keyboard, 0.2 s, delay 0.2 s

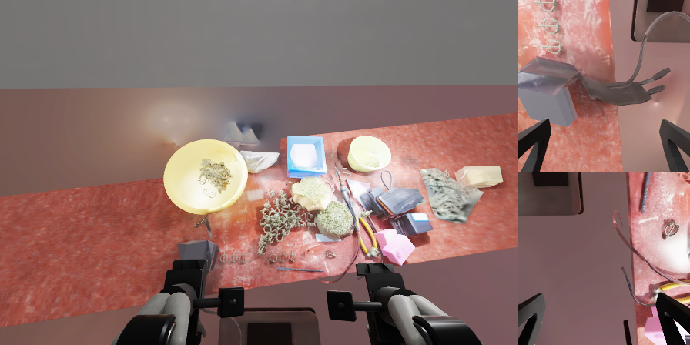R 231 502 -47, 1 100 0, 1 0 100, 89. L -136 495 -38, -1 100 4, 1 4 -100, 89. Camera 632, 0 89 46, 100 0 0

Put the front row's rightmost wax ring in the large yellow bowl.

R> d6 s4 i1 x40 L> d27 f2 w6 e2 x21
